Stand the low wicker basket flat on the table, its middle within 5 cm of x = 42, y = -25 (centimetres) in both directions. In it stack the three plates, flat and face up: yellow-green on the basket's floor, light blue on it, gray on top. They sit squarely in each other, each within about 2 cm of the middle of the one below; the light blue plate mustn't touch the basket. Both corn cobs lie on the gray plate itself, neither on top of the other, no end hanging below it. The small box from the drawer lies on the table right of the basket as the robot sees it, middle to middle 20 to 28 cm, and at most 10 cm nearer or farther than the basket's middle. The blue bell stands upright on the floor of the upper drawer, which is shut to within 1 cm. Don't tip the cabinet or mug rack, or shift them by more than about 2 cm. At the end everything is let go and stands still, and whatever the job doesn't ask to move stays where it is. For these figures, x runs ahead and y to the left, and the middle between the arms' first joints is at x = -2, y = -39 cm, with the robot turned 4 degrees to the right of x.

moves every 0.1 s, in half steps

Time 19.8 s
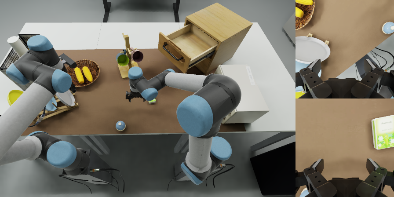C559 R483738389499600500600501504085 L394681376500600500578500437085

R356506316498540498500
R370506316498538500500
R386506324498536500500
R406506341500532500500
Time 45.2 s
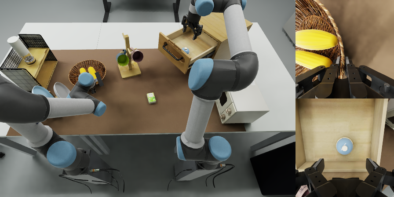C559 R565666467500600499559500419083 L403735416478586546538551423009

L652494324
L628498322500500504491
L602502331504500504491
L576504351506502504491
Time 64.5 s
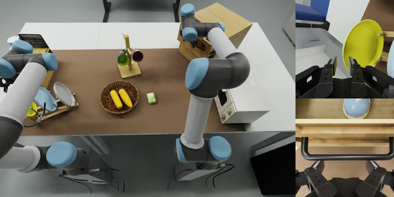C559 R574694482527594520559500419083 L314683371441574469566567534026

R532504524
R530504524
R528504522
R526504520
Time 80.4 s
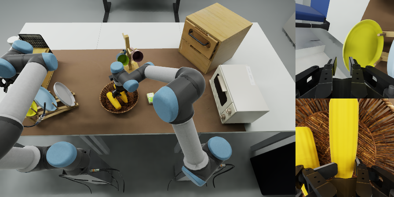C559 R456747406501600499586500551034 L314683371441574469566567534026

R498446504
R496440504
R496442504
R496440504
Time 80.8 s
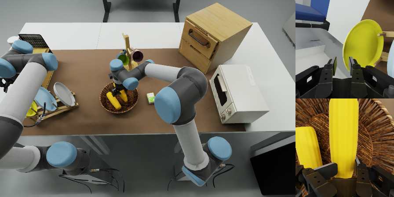C559 R456742406501600499586500551034 L314683371441574469566567534026

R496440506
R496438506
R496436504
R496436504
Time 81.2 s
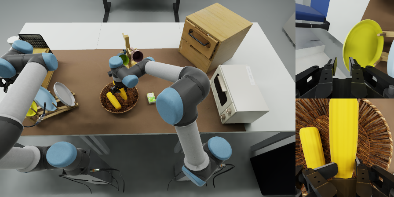C559 R456737406501600499586500551033 L314683371441574469566567534026

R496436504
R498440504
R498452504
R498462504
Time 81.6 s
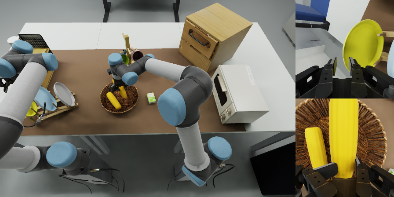C559 R456732406501600499586500551033 L314683371441574469566567534026

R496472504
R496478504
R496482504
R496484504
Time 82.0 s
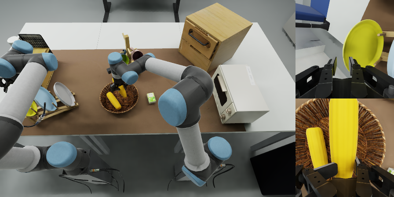C559 R456730406501600499586500551033 L314683371441574469566567534026

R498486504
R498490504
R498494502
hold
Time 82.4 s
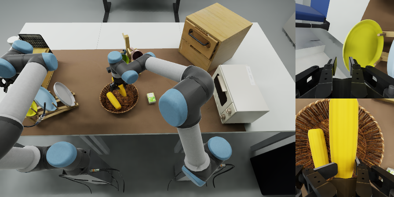C559 R456728407500600500586500551033 L314683371441574469566567534026

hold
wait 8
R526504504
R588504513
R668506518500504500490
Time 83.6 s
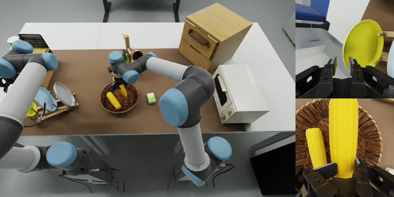C559 R459729407500600500586500551033 L314683371441574469566567534026

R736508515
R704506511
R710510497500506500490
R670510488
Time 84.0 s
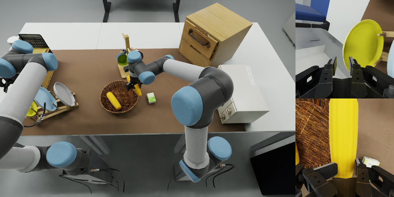C559 R484730409500600500587500550033 L314683371441574469566567534026

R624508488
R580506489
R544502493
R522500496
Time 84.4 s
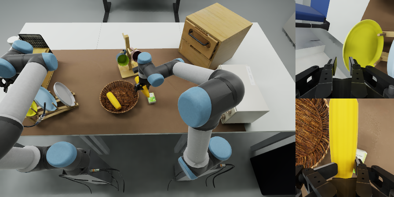C559 R496731408500600499587500549033 L314683371441574469566567534026

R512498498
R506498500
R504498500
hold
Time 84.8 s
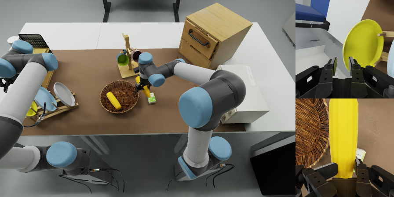C559 R497731407500600500587500549033 L314683371441574469566567534026

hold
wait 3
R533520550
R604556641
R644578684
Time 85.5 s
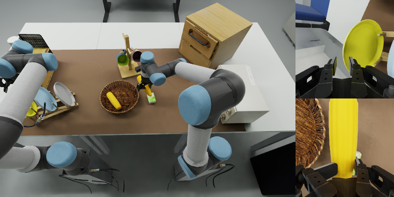C559 R501733413500600500587500549033 L314683371441574469566567534026

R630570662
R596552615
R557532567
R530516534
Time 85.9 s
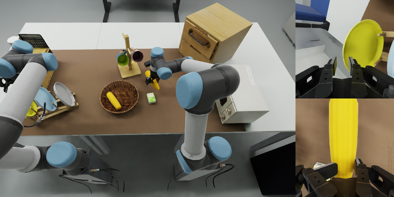C559 R514739429500600500587500549033 L314683371441574469566567534026

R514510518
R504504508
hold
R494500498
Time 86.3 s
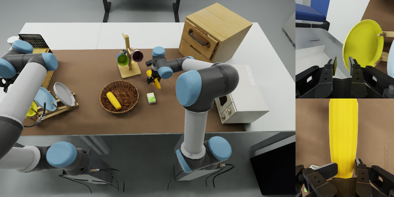C559 R516741431500600500587500549033 L314683371441574469566567534026

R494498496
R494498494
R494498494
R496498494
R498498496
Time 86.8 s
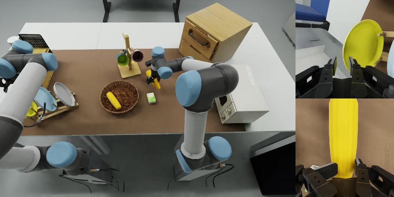C559 R515741431500600500587500549033 L314683371441574469566567534026

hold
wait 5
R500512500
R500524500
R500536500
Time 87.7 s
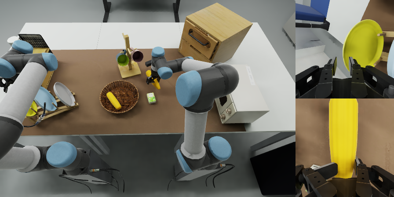C559 R515741431500600500587500549033 L314683371441574469566567534026

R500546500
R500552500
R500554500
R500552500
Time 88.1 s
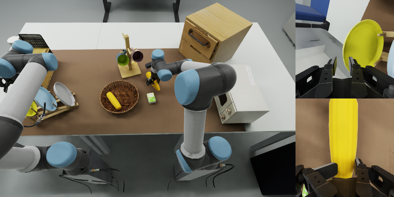C559 R515746431500600500587500549033 L314683371441574469566567534026

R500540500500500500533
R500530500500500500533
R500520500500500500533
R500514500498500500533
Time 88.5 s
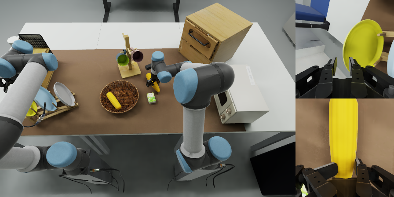C559 R515749431500600500587500549041 L314683371441574469566567534026

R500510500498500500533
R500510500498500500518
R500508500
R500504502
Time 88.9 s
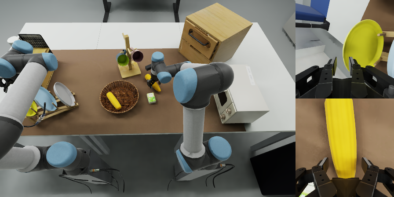C559 R515750430500600500587500549066 L314683371441574469566567534026

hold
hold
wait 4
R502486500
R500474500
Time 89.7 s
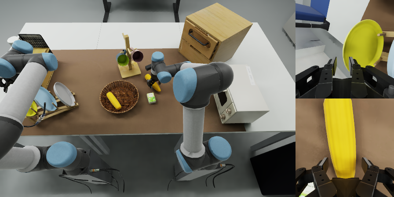C559 R515750431500600499587500548066 L314683371441574469566567534026

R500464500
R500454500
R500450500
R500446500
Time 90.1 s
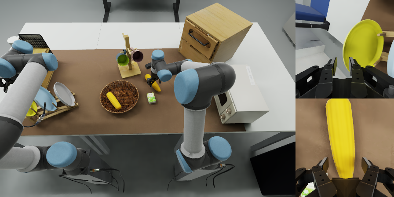C559 R515746431500600499588500548066 L314683371441574469566567534026

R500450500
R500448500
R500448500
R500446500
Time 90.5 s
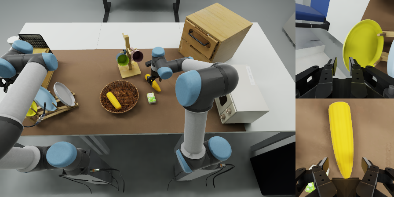C559 R515741430500600499588500548066 L314683371441574469566567534026

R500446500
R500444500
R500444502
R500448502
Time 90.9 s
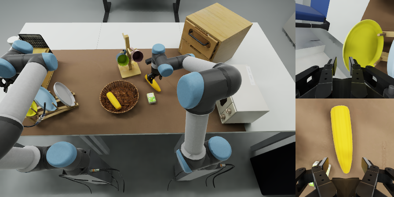C559 R515734430500600499588500548066 L314683371441574469566567534026

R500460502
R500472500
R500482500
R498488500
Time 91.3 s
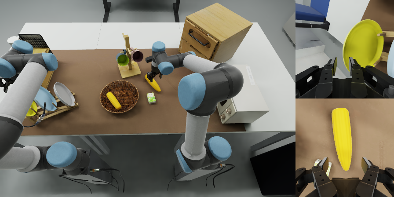C559 R516731431500600499588500548066 L314683371441574469566567534026

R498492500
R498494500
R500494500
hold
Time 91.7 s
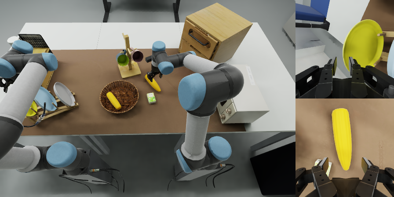C559 R515730431500600499588500548066 L314683371441574469566567534026

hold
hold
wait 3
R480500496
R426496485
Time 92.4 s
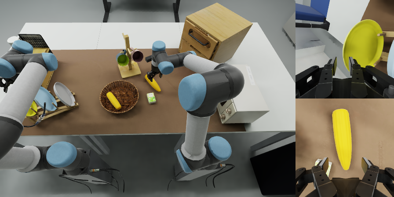C559 R515730431500600500587500549066 L314683371441574469566567534026

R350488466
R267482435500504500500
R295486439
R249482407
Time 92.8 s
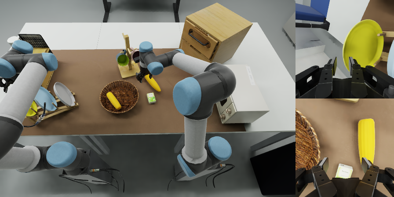C559 R494727425500600500588500548066 L314683371441574469566567534026

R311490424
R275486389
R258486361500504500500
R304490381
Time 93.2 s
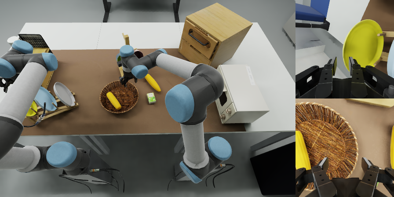C559 R467725413500600500588500548066 L314683371441574469566567534026

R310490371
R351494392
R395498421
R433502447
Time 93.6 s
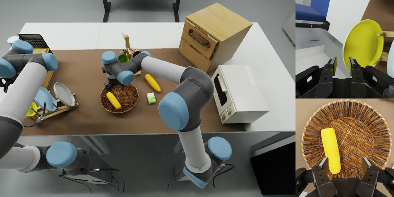C559 R448723400499600500588500547066 L314683371441574469566567534026

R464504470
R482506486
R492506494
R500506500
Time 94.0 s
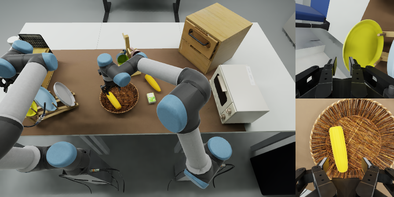C559 R444724397500600500589500546066 L314683371441574469566567534026

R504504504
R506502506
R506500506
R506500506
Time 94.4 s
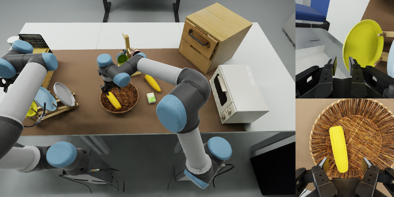C559 R444724397500600500589500546066 L314683371441574469566567534026

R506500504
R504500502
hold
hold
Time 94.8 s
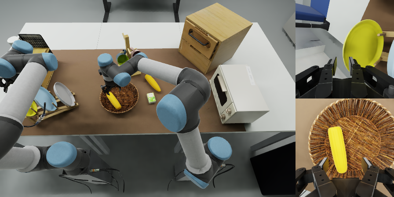C559 R445724398500600500589500546066 L314683371441574469566567534026

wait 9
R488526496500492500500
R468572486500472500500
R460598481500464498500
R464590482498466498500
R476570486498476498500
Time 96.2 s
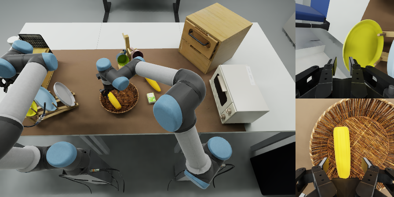C559 R441732396500600501583500556066 L314683371441574469566567534026

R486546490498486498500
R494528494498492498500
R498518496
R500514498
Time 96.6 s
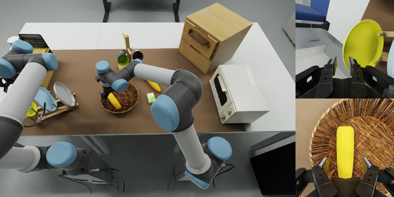C559 R440735395500600500580500560066 L314683371441574469566567534026

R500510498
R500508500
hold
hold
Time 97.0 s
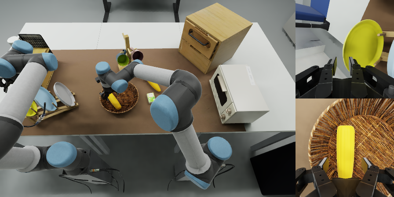C559 R440737395501600499580500560066 L314683371441574469566567534026

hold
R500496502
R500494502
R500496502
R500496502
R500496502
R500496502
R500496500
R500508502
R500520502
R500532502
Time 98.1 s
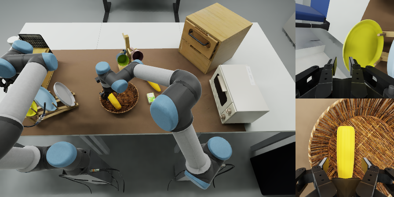C559 R440737395500600500580500560066 L314683371441574469566567534026

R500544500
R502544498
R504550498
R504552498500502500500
